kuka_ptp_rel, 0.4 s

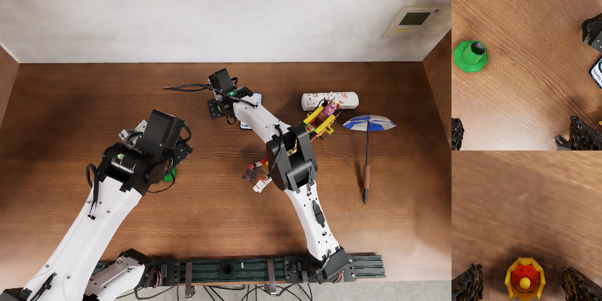R joints 28 147 123 -37 4 7, 546 26 16, 47 17 -87, 34 -94 -1, 53. L joints -26 72 72 -64 -10 -66, 274 155 224, 45 -2 -89, 60 -73 32, 74. Camera 14 29 860, 39 -2 -92, -2 -100 1

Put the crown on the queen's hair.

R: PTP_REL {A1 0.10, A2 0.08, A3 0.20, A4 -0.11, A5 0.05, A6 0.08}
R: GRIP(53.0)
L: GRIP(74.0)
